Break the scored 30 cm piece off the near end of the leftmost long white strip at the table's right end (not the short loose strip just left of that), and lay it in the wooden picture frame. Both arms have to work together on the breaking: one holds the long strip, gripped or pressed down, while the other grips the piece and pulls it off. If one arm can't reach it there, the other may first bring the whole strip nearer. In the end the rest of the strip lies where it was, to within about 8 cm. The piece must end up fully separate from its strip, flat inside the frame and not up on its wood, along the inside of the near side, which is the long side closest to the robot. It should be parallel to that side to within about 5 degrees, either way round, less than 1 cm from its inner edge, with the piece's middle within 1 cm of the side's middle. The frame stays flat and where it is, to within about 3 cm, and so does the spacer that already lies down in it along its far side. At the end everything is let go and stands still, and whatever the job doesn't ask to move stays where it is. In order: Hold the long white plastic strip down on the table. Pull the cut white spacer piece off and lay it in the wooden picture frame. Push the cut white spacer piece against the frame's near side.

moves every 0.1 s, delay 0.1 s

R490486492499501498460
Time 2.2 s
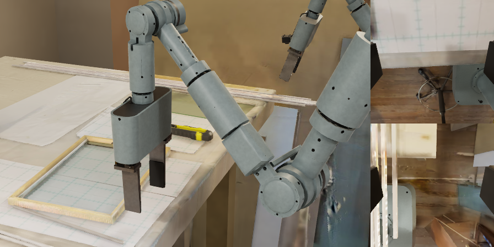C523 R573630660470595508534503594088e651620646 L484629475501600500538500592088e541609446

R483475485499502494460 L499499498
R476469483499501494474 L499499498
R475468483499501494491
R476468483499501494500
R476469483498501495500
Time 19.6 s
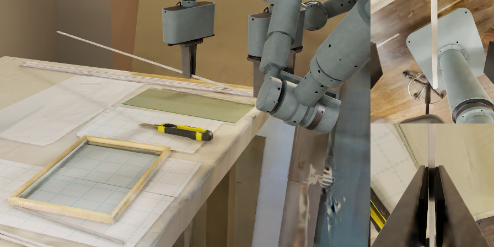C523 R501617615499600501573500569005e580577613 L550610562501600499574500568088e543590498

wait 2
L499508501e500503497
L499522503e500508491
L499525503e500509490
L500513500e500505495
L500503499
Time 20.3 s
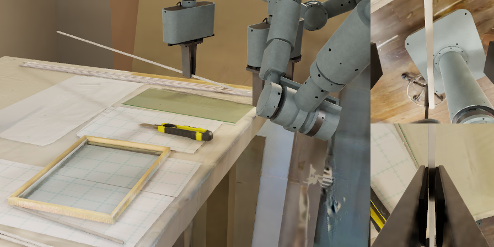C523 R501617615499600501573500569005e580577613 L550616564501600500574499568088e543591496

hold
hold
hold
L500499500500499500460
L499499499500499500460
L499500500500500500460
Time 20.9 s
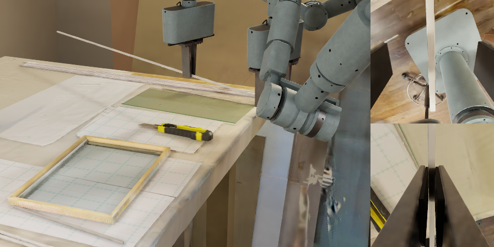C523 R501617615499600501573500569005e580577613 L550617564501600499573500568061e543592496

L500500500500500500460
L500500500500500500463
L500500500500500500480
hold
hold
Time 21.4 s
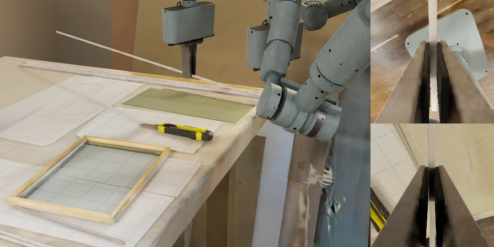C523 R501617616499600501573500569005e580577613 L550617563501600499573500568005e543592496

L503500497
L505500494
L506500493
L507500492
L506493491500503500496
L504487491500506500496e490493499
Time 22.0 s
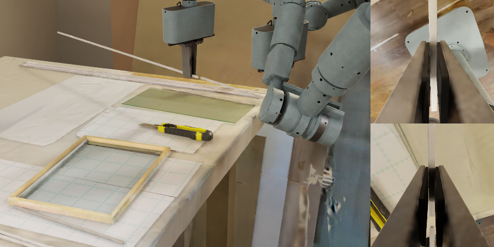C523 R501617615500600500573500568005e580577613 L552616560501600499574500567005e543593495

L496472485500511500496e481485499
L486460478500516500496
L490475489501510500496
L498494499
hold
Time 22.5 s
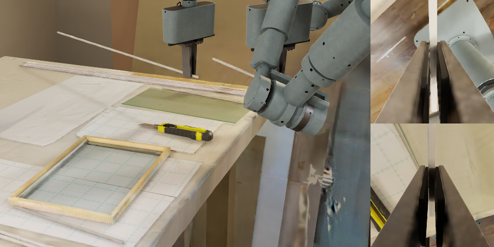C523 R501617615500600500573500568005e580577613 L550604553501600500585499553004e537588494

hold
L499501500e499500499
L495503499499501500496e497500497
L490506496499503500496e494500493
L485509495499505500496e490501488
L479512493498507499496e488500485
L474514490497508499496e486500482
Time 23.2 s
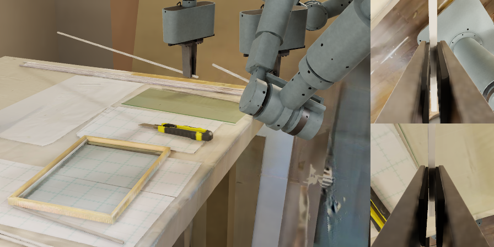C523 R501617615500600500573500568005e580577613 L546607551502600497589500546004e534588490

L471515488497509499496e484499479
L467516487498510498496e482498476
L462516484498510498496e481497473
L459516481498510498496e480495471
L456515479499511498496e480494469
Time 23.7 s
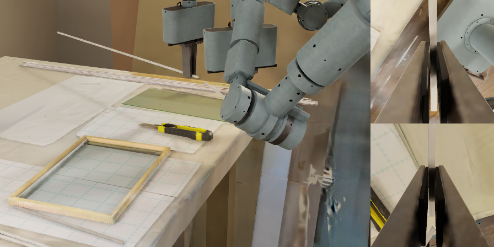C523 R501617615500600500573500568005e580577613 L528616544504600493596498527004e525587478

L453514476499511499496e480493467
L452512473500511499496e481491466
L450510471500511498497e482490466
L449508470500510499496e483488466
L449506468501510500496e484488465
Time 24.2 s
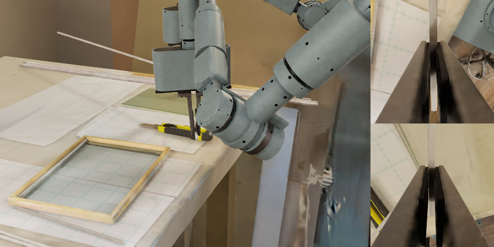C523 R501617615500600500573500568005e580577613 L503623531506599491600494504004e516583460

L450503466502510500496e486487465
L452501465502509500496e488486466
L454499466502509500496e490486469
L456498466502509501496e491486471
L460496467502507502497e493487472
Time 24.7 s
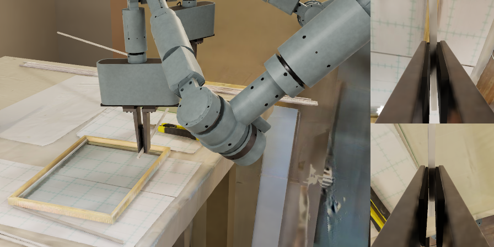C523 R501617615500600500573500568005e580577613 L477624513505600494598494483004e509576443

L464495469502506502496e494487475
L468494472502506502496e495488478
L473494475501505502497e497490482
L479495480501504501496e498492486
L485496486501503501496e498494489
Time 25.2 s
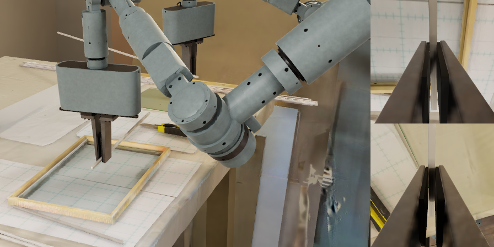C523 R501617615500600500573500568005e580577613 L460621498501600497596498471004e507570431

L491498492e499496493
L497500496e500499497
hold
hold
hold
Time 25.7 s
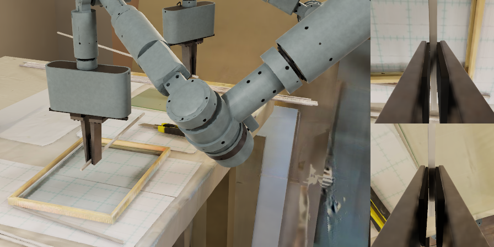C523 R501617615500600500573500568005e580577614 L457620495500600498595499469004e506568429

hold
R500503504500499500496e501501503
R499511517499495500496e502505511
R499521533499490500496e504508520
R501529546500487500496e507511528
R505534554500486500496e510513533
R508536558500485499496e512513535
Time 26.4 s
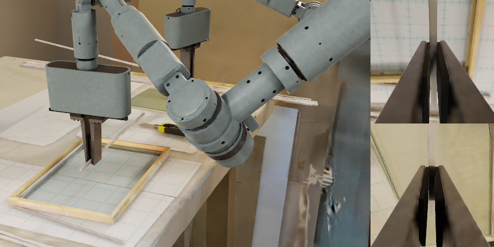C523 R500625631498600500560502580005e582580623 L457620495500600498595499469004e506568428

R510535557500486499496e512512533
R511529551501488500496e513511529
R511523541501490500496e511509523
R508514525500494500496e507505514
R504505509e502501505
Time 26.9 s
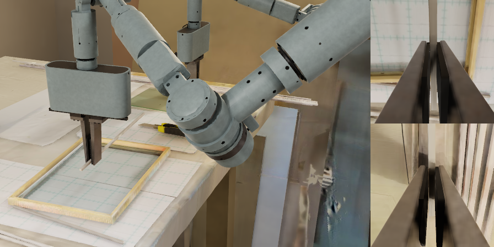C523 R504641657498600500539500592005e587585638 L457620495500600498595499469004e506568428

hold
hold
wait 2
L509516497502500499496e507512490
L528546490505499498496e522533470
L534550486505499498496e527534466
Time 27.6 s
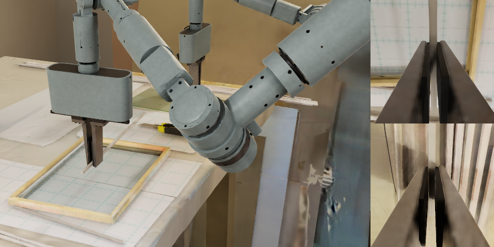C523 R505642659499600500538500592005e588586639 L460625495500600502595501470004e508571426

L519526490e514517482
L504506497
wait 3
L500501500
L500502500
L499502499
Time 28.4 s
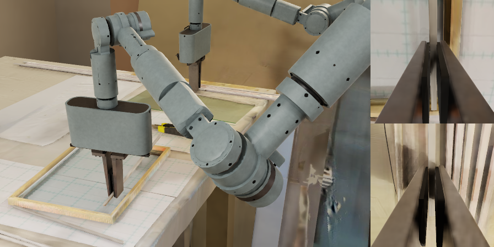C523 R505642659499600500538500592005e588586639 L467636492503600504595499470004e514579418

L499502499
L500502500
L500503500
hold
L500502500
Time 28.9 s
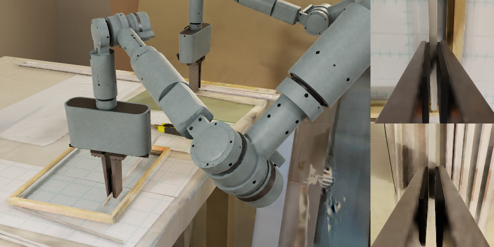C523 R505642659499600500538500592005e588586639 L467636492502600505595499470004e515579418

L500502500
L500502499
L500503499
L500503500
hold
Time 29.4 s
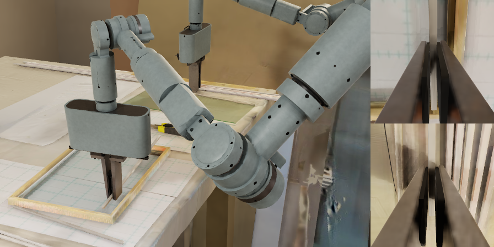C523 R505642659499600500538500592005e588586639 L467637492502600505595499470004e515579418

L500501499
L499501497
L499501498
L500501498
L500501497
L499501498
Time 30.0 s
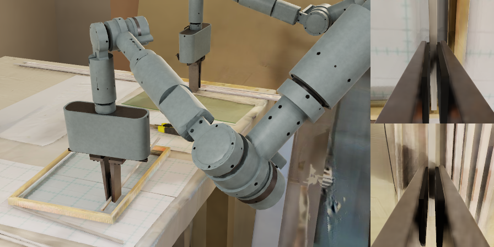C523 R505642659499600500538500592005e588586639 L466638491502600505595499470004e515579418

L499501499499499500496
L500502499498499501496
L500503500
L500503500498500500496
L500502500
